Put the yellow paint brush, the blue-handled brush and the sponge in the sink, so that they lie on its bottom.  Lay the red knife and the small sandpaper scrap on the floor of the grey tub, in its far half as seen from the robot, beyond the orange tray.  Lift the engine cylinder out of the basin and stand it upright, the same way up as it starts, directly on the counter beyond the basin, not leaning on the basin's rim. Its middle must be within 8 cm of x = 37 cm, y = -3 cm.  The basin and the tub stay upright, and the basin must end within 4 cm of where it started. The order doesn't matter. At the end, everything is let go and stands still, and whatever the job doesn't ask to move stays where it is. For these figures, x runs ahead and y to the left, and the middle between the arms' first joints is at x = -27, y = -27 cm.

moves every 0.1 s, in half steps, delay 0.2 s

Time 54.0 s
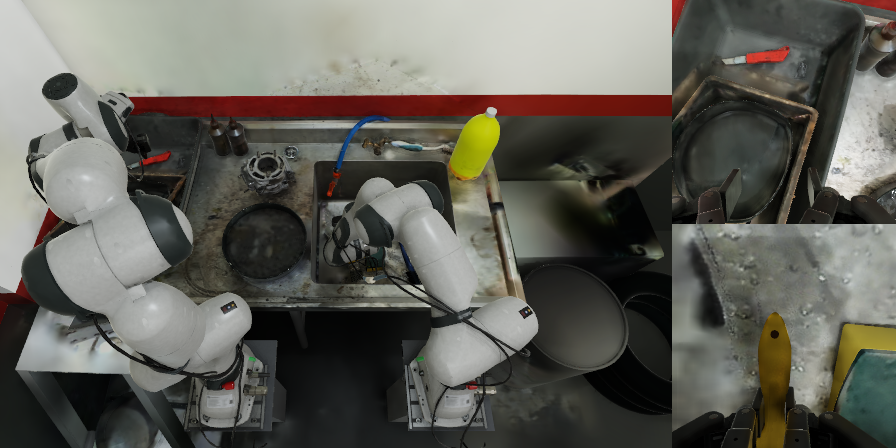C562 R515872413500600499597500524020e535705367 L356729424493597525596500527061e418632308

R500514504
R500504504
R500500506
R500500504
hold
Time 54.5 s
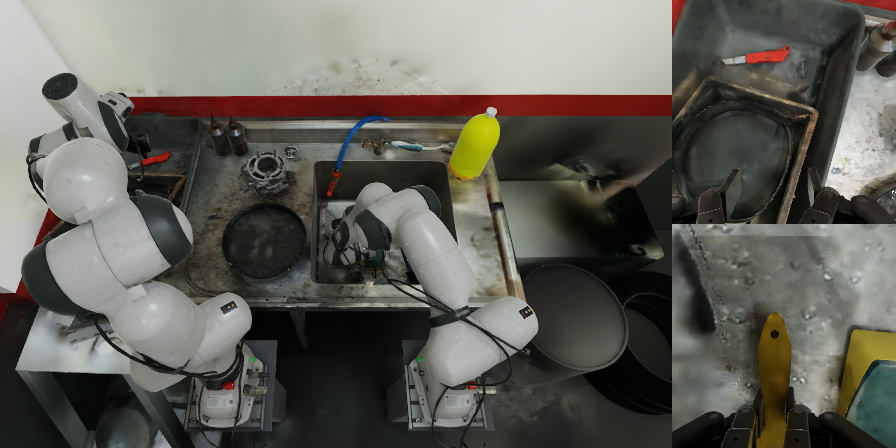C562 R514877414500600499597501524020e535711367 L356729424493597525596500527061e418632308

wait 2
R502498502502502500540
R502496502502500500540
R502472500500500500540
R500450498500500498540
R500402498502502500540
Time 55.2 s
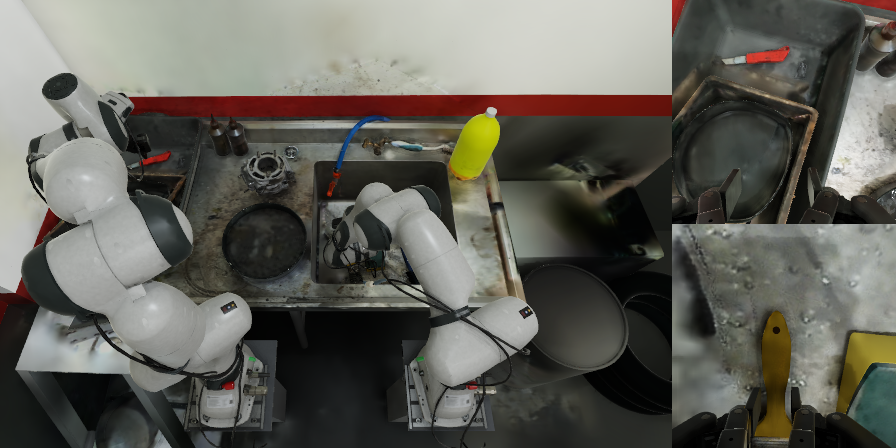C562 R514876414499600500597501524034e535709367 L356729424493597525596500527061e418632308

R502374496504502500540
R505358492506502500533
R505360492508502501525
R505364492510502501516
R506362494510502501507
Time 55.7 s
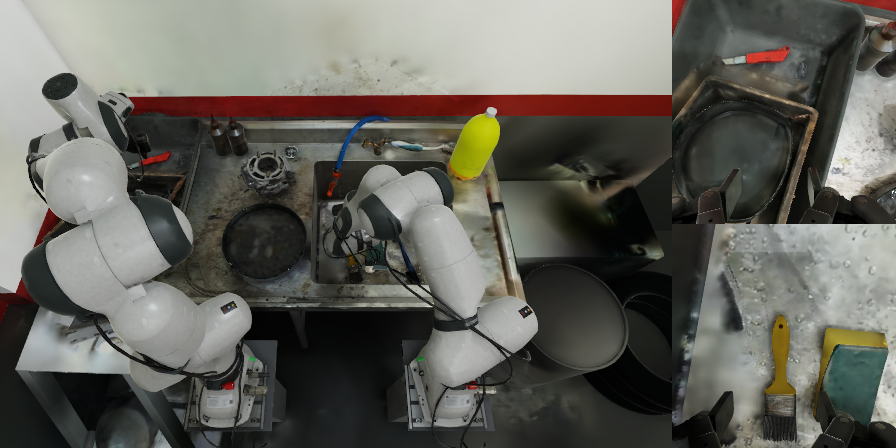C562 R514848415498600504597501523078e537685362 L356729424493597525596500527061e418632308

R512362497510504501500
R512364497510504501500
R520364499510504501500
R524366500510502501500
R542370505510502501500
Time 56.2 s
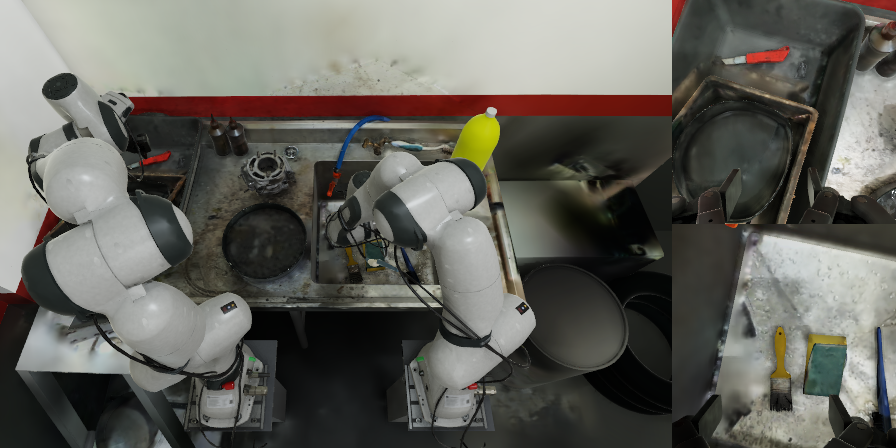C562 R515812416497599514598500521089e543657345 L356729424493597525596500527061e418632308

R553378510510504501500
R591420521508504501500
R614458530508502501500
R618512535506500500500
R592532531
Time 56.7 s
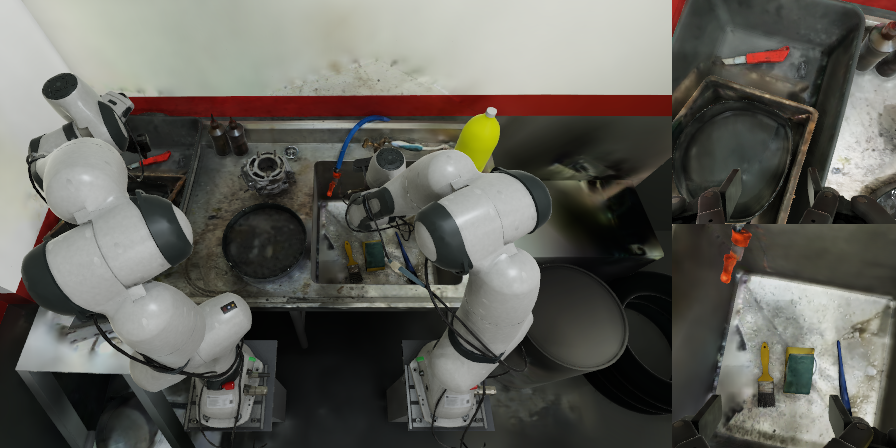C562 R531783421496597523598500518089e556640328 L356729424493597525596500527061e418632308

R539546515
R509544509
R488524499
R496506500
R502494500
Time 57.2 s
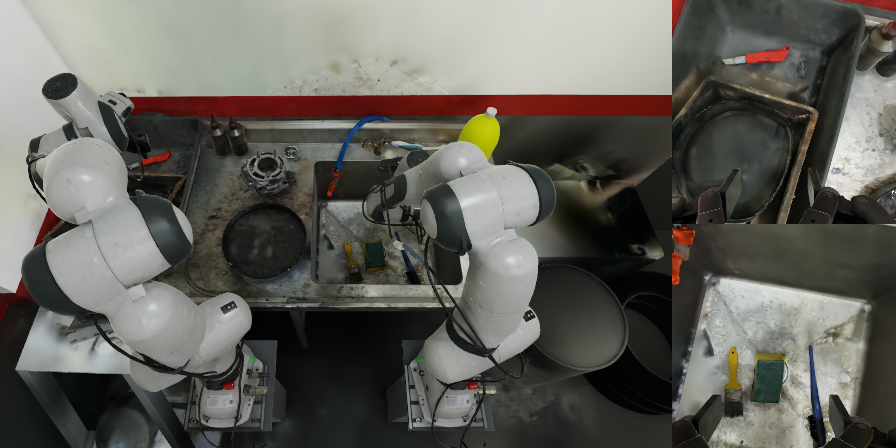C562 R546792426496597524598500519089e560643336 L356729424493597525596500527061e418632308

hold
hold
hold
hold
hold
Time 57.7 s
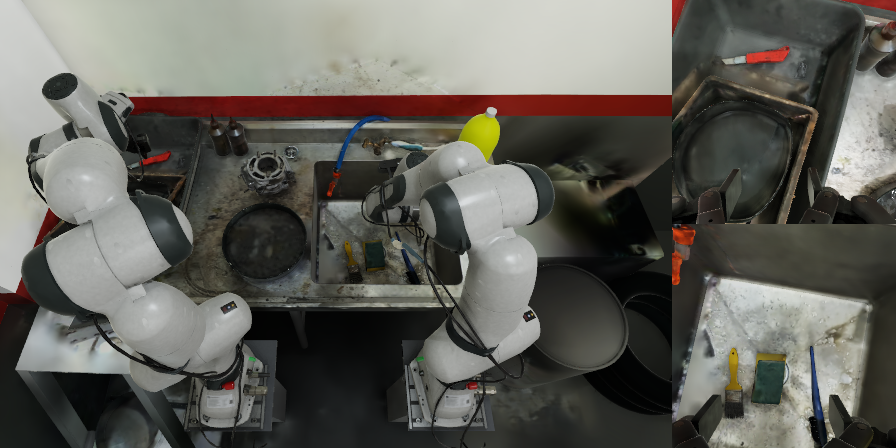C562 R546792426495597525598500518089e560644336 L356729424493597525596500527061e418632308

hold
hold
hold
hold
hold
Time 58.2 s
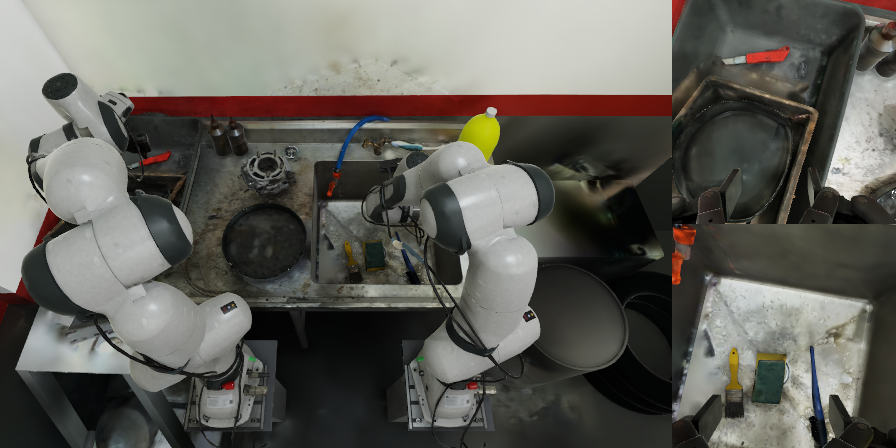C562 R546792426495597525598500519089e560643336 L356729424493597525596500527061e418632308

hold
hold
hold
hold
hold
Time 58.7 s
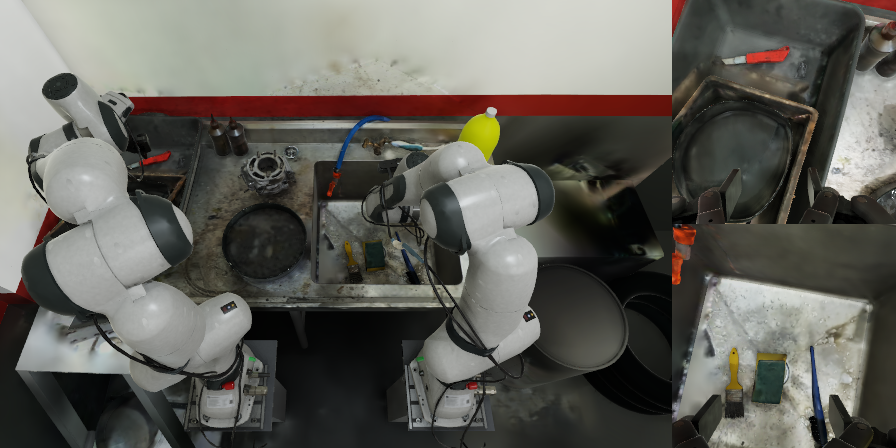C562 R546792426495597525598500518089e560643336 L356729424493597525596500527061e418632308

done
